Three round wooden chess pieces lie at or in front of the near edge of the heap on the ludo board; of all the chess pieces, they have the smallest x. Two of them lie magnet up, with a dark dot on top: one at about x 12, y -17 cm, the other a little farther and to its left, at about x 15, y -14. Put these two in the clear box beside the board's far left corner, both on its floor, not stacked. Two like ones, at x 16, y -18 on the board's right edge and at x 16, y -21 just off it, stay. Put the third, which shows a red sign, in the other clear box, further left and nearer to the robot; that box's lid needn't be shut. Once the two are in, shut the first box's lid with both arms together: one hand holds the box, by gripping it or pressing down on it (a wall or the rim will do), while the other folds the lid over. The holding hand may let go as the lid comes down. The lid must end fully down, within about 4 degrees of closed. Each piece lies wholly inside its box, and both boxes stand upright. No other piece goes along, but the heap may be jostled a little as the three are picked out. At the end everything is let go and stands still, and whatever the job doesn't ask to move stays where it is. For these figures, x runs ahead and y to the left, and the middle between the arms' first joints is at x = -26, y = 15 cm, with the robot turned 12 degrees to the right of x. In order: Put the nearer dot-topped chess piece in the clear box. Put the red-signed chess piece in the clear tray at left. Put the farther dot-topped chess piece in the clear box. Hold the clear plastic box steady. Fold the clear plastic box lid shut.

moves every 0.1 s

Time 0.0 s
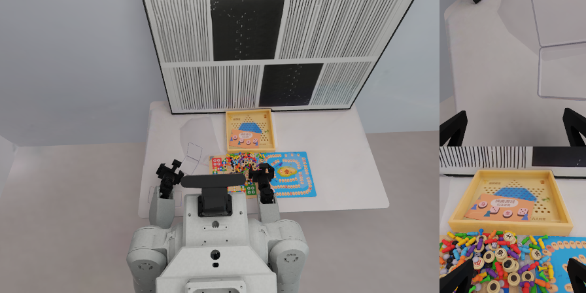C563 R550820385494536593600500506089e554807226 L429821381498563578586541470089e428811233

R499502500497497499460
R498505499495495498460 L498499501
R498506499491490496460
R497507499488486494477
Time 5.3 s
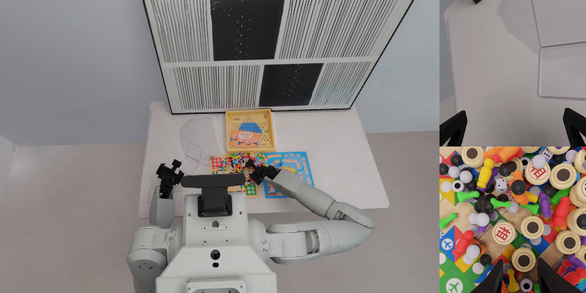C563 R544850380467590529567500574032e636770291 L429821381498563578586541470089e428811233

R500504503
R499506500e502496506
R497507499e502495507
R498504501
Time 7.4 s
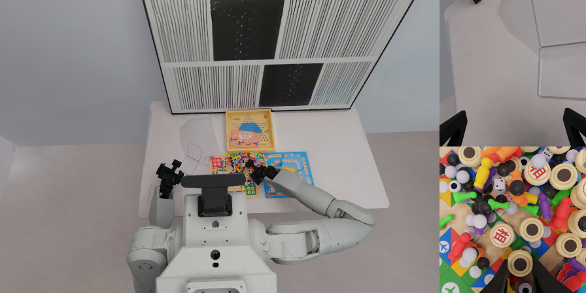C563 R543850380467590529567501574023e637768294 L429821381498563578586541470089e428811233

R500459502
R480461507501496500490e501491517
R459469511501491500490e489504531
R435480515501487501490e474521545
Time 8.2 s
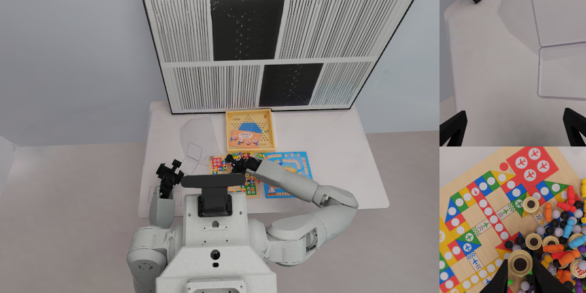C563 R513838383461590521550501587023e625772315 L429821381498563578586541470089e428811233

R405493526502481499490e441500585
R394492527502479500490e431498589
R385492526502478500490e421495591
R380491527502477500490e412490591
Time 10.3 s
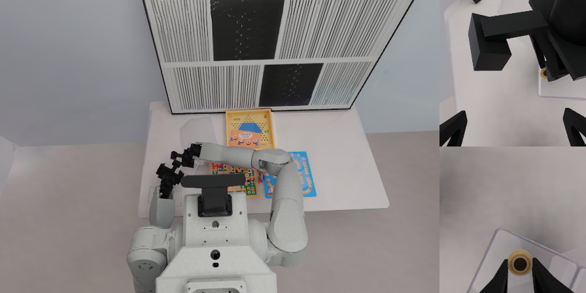C563 R440844395455589502503499600023e564768360 L429821381498563578586541470089e428811233

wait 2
R503506498
R506513497
R505519497
R504523498
R501518498
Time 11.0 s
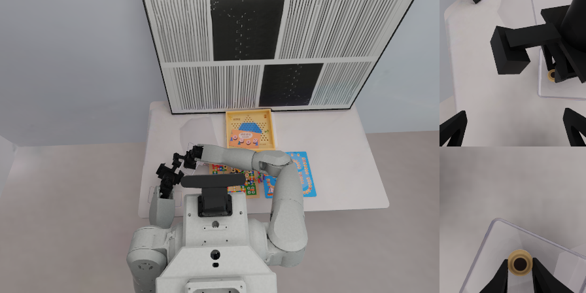C563 R443851395456590502504500600023e564770358 L429821381498563578586541470089e428811233

R498512499e495512492
R495506498e495511493
R494506494
R496505494
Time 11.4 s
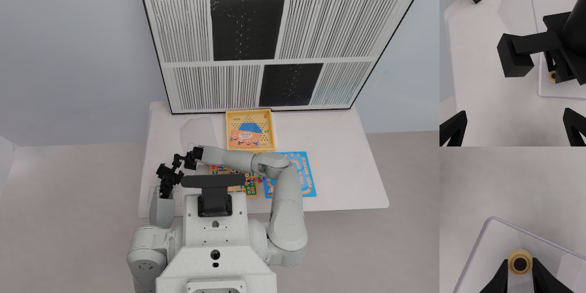C563 R443853395456590503504499600023e564773357 L429821381498563578586541470089e428811233

R498502497
R497499498
R497499498
R497499498
R497499498
R497499498
R498499499
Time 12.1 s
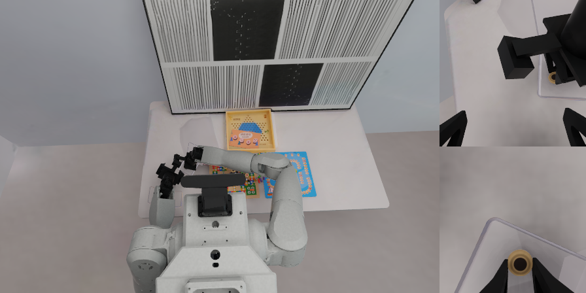C563 R442853395456590502504499600023e564773356 L429821381498563578586541470089e428811233

hold
hold
R500501500500500500514
R500501500500500500511
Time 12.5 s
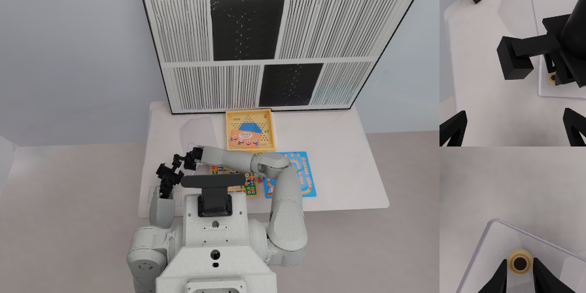C563 R442853395455589502503499600028e563773357 L429821381498563578586541470089e428811233

R500500500500500500508
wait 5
R500492500
R500485500
R502471500
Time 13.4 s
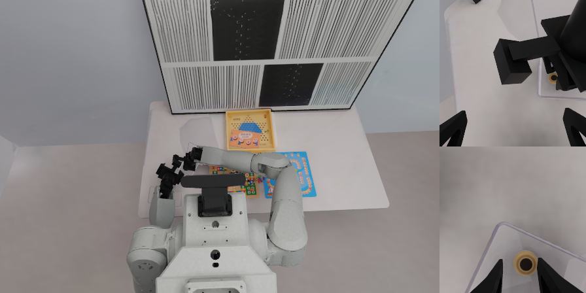C563 R441851393455590501503500600032e565772357 L429821381498563578586541470089e428811233

R503458504
R525457503501498499500
R544462500501495498500
R566480496501494497500
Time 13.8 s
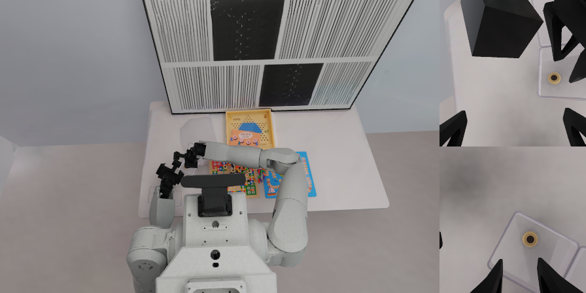C563 R449835390455589498496500600032e575764360 L429821381498563578586541470089e428811233

R578496497501494496500
R582503494501493496500e565483480
R582502491500493497500e564486474
R579499489501493498500e562486470
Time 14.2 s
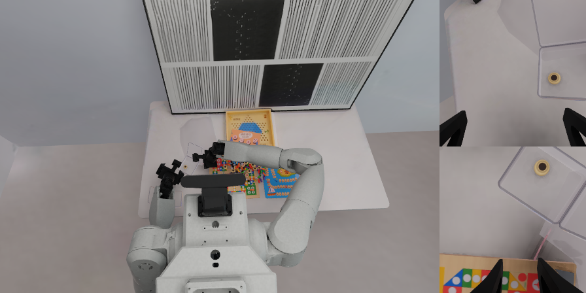C563 R476835389460591495486499599032e596757355 L429821381498563578586541470089e428811233

R581499487500492497500e561484467
R585500488501491497500e560484462
R588501487501492497500e559484458
R586501487501492497500e555486455
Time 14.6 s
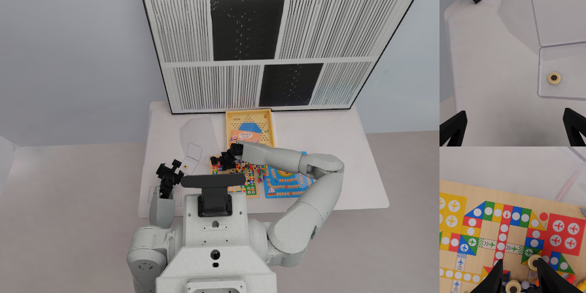C563 R502835385463592491475499597032e615753344 L429821381498563578586541470089e428811233

R585501485500492496500e551487452
R578501487500493497500e544488455
R570503488500494497500e537489459
R552512491500496498500
